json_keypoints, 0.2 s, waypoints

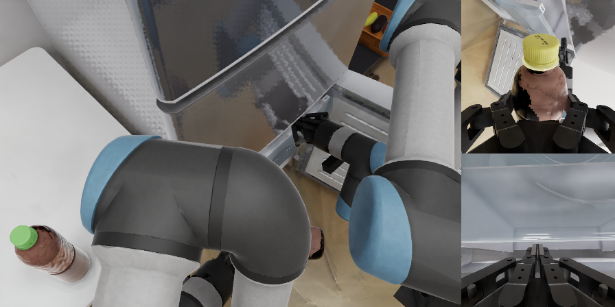R 470 -460 -143, 89 -5 -45, 6 100 0, 1. L 305 -116 -29, 11 -88 -45, 43 -37 82, 61. Camera 187 59 757, 33 -33 -89, -71 -71 0
{"right": {"points": [362.9, -454.1, -89.6, 469.5, -470.6, -143.2, 470.7, -449.3, -143.2]}, "left": {"points": [291.7, -10.3, 25.3, 322.5, -131.5, 4.5, 287.2, -101.5, -62.6]}}

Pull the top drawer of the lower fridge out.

{"right": {"points": [366.9, -458.9, -78.9, 463.9, -469.6, -149.5, 464.1, -449.6, -149.4]}, "left": {"points": [291.8, -10.2, 25.1, 313.8, -124.1, -12.1, 295.8, -108.8, -46.4]}}
